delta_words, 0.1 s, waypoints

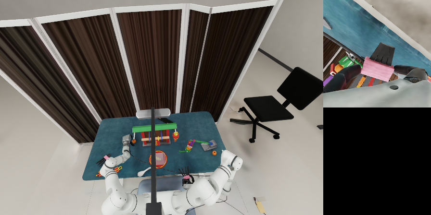R 166 1153 287, -2 55 83, -79 50 -35, 55, tips 0 94 121, -9 138 139, -14 82 80, -29 82 69, -48 84 66. L -349 1197 650, 46 87 18, -36 1 93, 91, tips -1 72 131, 10 153 139, 14 82 76, 29 81 63, 47 85 58. Camera 1255, -3 73 69, 100 4 0

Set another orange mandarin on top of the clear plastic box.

R left 29 down 1 near 2 tipnear 7 cw 10 tipleft 7 close 45t500500500i500500500 L right 0 tipaway 0 open 5t500501500i500499500m500500500
